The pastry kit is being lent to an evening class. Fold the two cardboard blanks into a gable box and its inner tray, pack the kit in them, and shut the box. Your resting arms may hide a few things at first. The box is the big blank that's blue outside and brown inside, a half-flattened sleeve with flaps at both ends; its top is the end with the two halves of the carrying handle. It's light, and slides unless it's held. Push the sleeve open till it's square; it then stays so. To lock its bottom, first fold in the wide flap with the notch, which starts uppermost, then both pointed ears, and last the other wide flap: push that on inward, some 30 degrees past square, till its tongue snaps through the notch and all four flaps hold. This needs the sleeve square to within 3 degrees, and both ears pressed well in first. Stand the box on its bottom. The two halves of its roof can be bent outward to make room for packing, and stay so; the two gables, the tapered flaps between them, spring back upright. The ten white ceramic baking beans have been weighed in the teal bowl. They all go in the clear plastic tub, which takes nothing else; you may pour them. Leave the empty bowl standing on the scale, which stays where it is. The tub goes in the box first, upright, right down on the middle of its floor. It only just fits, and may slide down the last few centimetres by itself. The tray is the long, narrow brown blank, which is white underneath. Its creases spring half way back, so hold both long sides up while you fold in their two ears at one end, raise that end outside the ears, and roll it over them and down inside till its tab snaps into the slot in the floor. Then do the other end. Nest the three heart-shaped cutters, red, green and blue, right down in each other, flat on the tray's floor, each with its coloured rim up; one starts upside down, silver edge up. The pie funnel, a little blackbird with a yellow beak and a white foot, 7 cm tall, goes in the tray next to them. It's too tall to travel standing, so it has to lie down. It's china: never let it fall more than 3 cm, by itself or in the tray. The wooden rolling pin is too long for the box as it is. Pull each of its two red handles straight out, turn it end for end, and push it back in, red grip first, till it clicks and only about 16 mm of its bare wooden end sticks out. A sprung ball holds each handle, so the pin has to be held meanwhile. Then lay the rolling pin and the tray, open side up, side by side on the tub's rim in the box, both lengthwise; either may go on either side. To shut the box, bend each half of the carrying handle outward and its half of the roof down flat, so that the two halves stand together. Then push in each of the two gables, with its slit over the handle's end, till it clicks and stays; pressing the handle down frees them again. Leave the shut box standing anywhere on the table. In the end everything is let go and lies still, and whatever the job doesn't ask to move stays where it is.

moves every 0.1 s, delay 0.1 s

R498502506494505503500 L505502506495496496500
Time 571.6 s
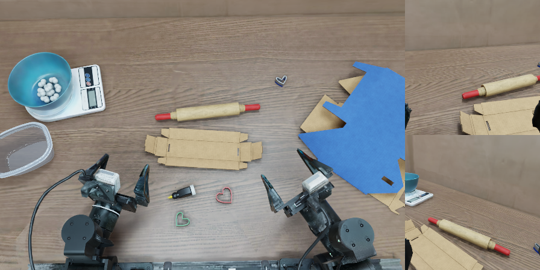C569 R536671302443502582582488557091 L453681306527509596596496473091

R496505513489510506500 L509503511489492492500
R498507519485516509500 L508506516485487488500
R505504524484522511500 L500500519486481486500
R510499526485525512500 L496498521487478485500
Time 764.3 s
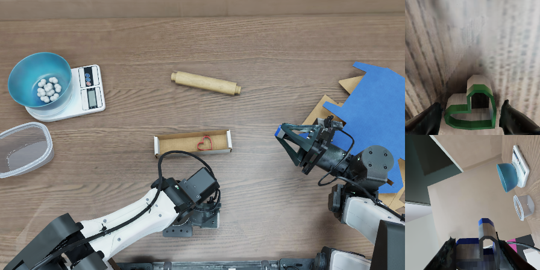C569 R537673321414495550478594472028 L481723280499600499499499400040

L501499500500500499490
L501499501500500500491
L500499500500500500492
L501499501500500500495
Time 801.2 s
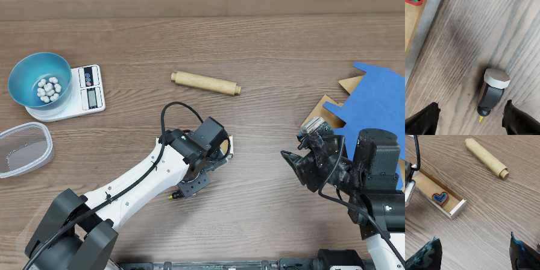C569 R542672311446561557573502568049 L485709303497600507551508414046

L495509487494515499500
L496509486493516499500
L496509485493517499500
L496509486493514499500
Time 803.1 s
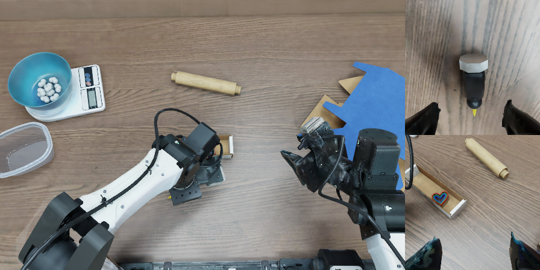C569 R542672311446561557573502568049 L483712297500600499528499404046

L495521491497499503500
L496518492497499503500
L498516495498498502500
L499514497
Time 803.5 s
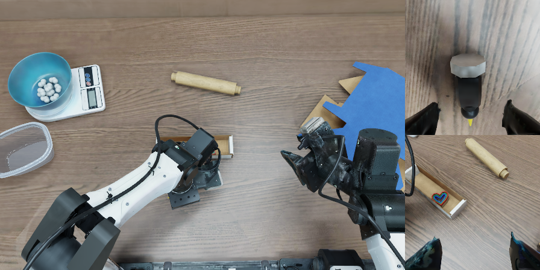C569 R542672311446561557573502568049 L482717296499600498528498404046

L499513497
L499512497
L501510500
L502510501500499500500
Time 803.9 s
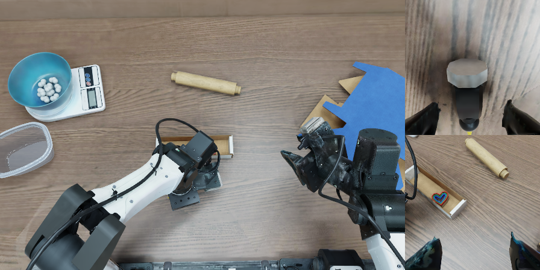C569 R542672311446561557573502568049 L482720296499600498529498404046

L503510502
L502507500
L501506499
L501504499
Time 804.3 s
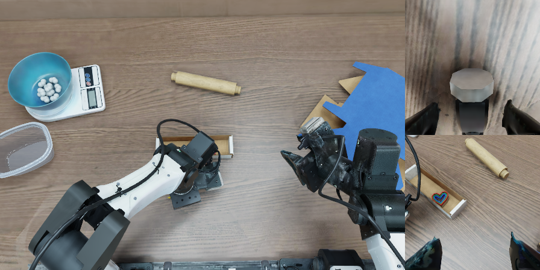C569 R542672311446561557573502568049 L482722297500600499529499404046

L501503499
L501503499
L501503499
L501502500
hold
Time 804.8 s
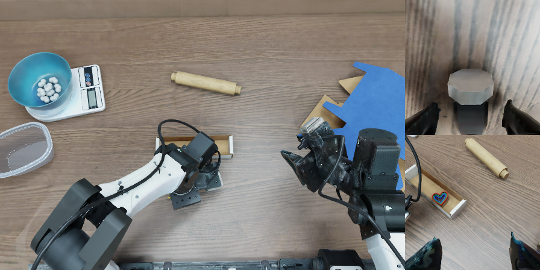C569 R542672311446561557573502568049 L482723296499600498529498404046

hold
L502499501
L502499501
L502499501501500499495
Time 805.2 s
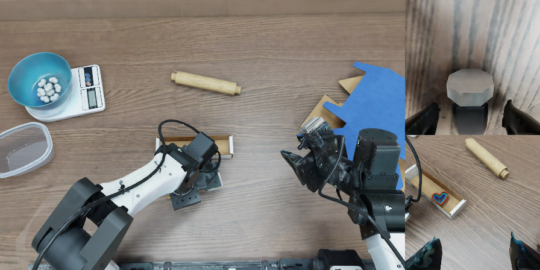C569 R542672311446561557573502568049 L482723296499600498530498405046

L502499501501500499495
L501499501501500500490
L500499500501500500490
L500499500501500500490
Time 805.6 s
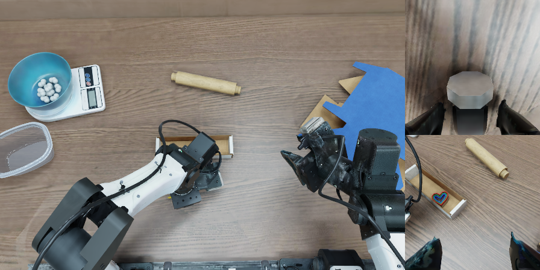C569 R542672311446561557573502568049 L482723296500600498530498405036

L500499500501500500490
L499499500501500500490
L499499500500500500490
L499499500500500500490
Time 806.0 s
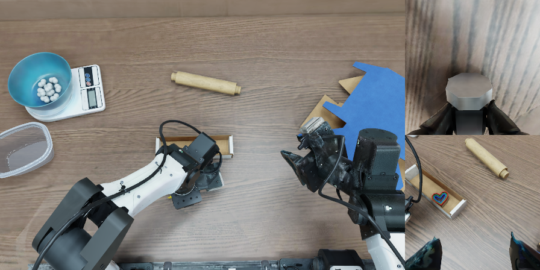C569 R542672311446561557573502568049 L483723296500600498530498405021

L499499500500500500493
L499499500500500500495
L499499500500500500495
L499499500500500500505
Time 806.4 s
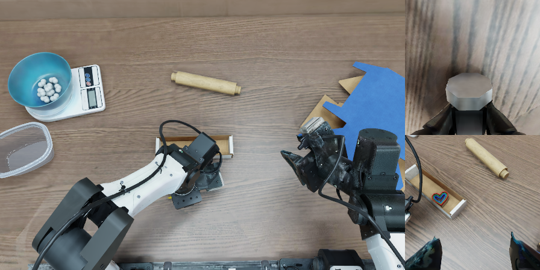C569 R542672311446561557573502568049 L483723296500600498530498405020

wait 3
L501491503502500499500
L503483506503500498500
L503473507503500498500
L503467508502500499500
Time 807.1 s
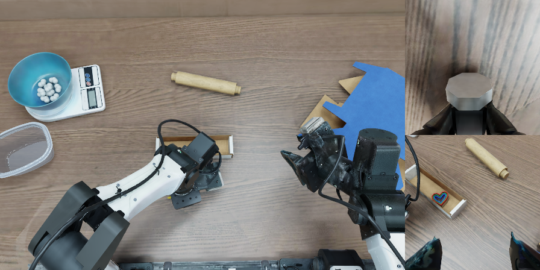C569 R542672311446561557573502568049 L482721296500600499530499405020

L503473524502504499500
L501482539502508499500
L499491538501509500500
L497501536498512501500
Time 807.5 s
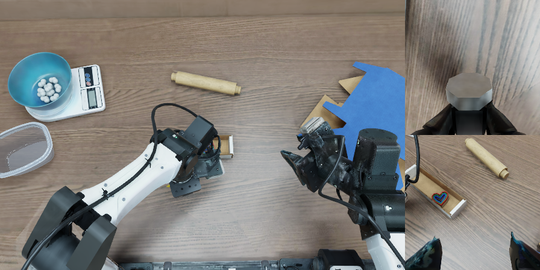C569 R542672311446561557573502568049 L483712303502600501528500404020

L497504535498514502500
L498504538499514501500
L499503528499512501500
L499503524499511501500
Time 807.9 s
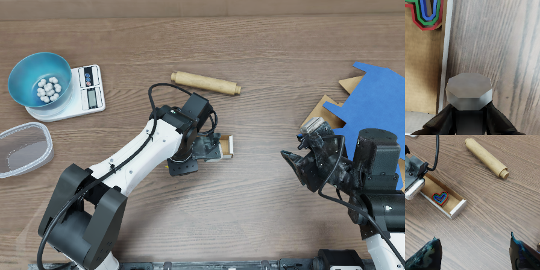C569 R542672311446561557573502568049 L482712314501600500519499402020

L499503522499510501500
L499504521499509501500
L499505518499508501500
L499505515499507501500
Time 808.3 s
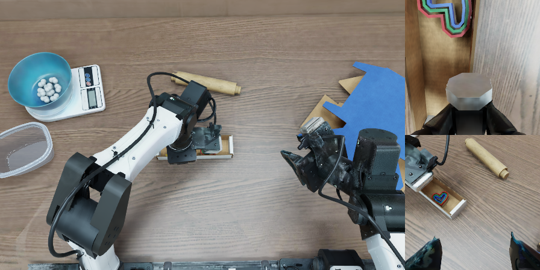C569 R542672311446561557573502568049 L482711320501600500510500401020

L499505513499506501500
L499505513498505501500
L499505513498505501500
L499505513499504501500
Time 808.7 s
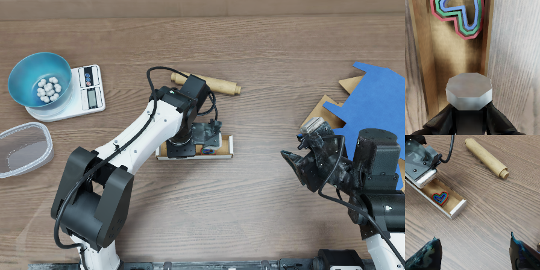C569 R542672311446561557573502568049 L482711324501600500505500400020

L499505509499504501500
L499505506499503501500
L499506505
L499506505
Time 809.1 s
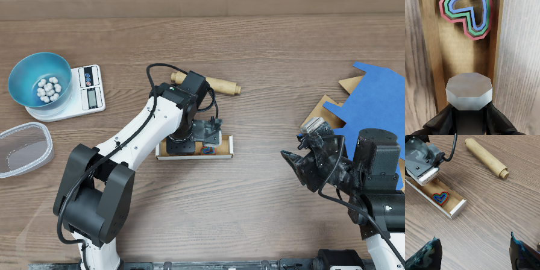C569 R542672311446561557573502568049 L482711325501600500502500400020

L499506505
L499506505
L499505503
L499502502
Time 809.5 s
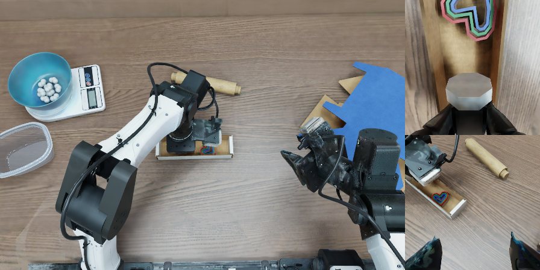C569 R542672311446561557573502568049 L482712326501600499502499400020

hold
hold
hold
hold
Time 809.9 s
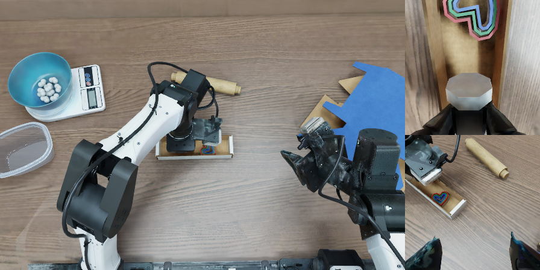C569 R542672311446561557573502568049 L482712327501600499501499400020

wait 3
L501512498498499501500
L501523495497499502500
L501528495497499501500
L500526495
L500520496499499500500
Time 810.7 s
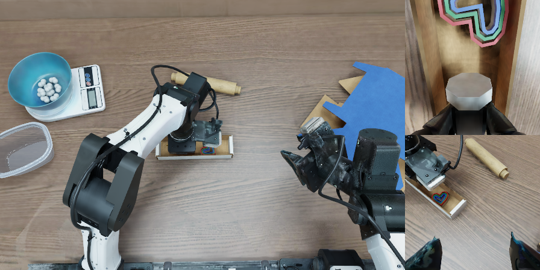C569 R542672311446561557573502568049 L482718327500600497501497400020

L502515498501499499500
L502510496
L500508493
L499506492
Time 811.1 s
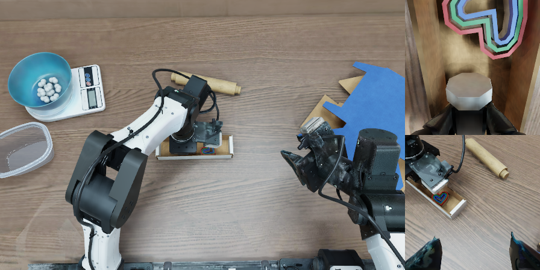C569 R542672311446561557573502568049 L483721328501600499501499400020

L500506493
L500506493
L500505493
L499504495
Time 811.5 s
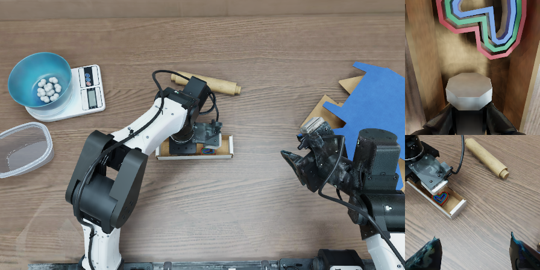C569 R542672311446561557573502568049 L482722328500600499501499400020

L501501498
hold
hold
L501499499500500500514
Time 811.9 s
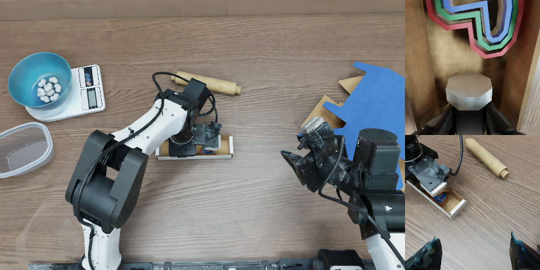C569 R542672311446561557573502568049 L482722327500600498503498400020

L501500499500501500508
hold
hold
hold
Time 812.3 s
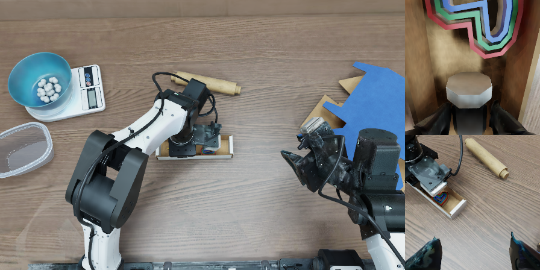C569 R542672311446561557573502568049 L482722327500600498503498400028

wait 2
L502491503501500499500
L503483506503500498500
L504477506503500498500
L505471506503501498500
L509467507503501498512
L513466508504501498512
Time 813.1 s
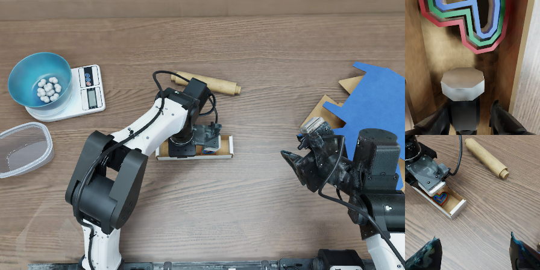C569 R542672311446561557573502568049 L482720326499600496502496400031

L514474508504501498521
L512482507503500498515
L511483507503499498525
L511483507503499498516
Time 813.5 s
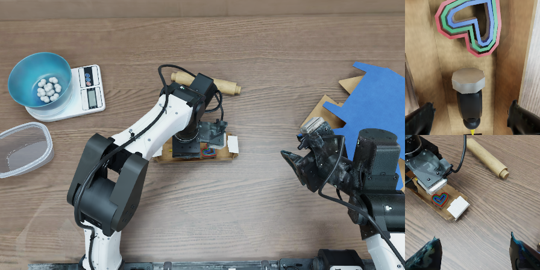C569 R542672311446561557573502568049 L485716326499600496500496400058

L509485506503498498522
L506487505502497499515
L503488504502497499507
L504489506502498499500
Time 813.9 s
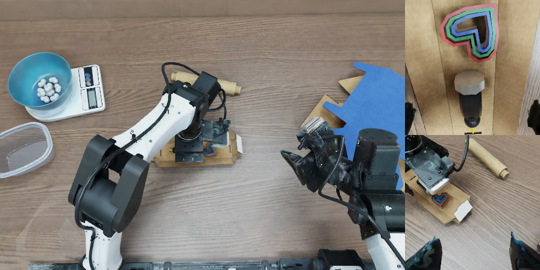C569 R542672311446561557573502568049 L487714326499600497501497400084

L503490506
L503490506
L503491505
L502493504
